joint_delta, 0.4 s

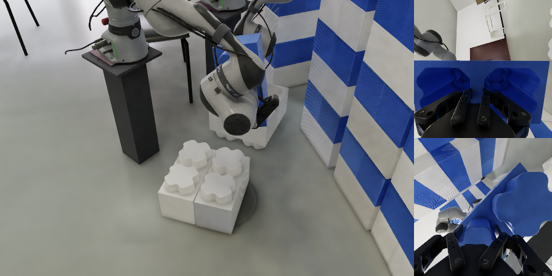R joints -30 64 25 -77 28 80 -16, 527 -214 619, -54 80 -25, -37 -49 -79, 82. L joints -4 72 -16 -121 -125 80 -59, 422 -106 533, 47 -84 26, 31 -12 -94, 26. Camera 1208 -1091 1353, -53 52 -67, 72 69 -4

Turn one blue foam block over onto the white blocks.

R496468505438510544478500 L500500500500500500500474
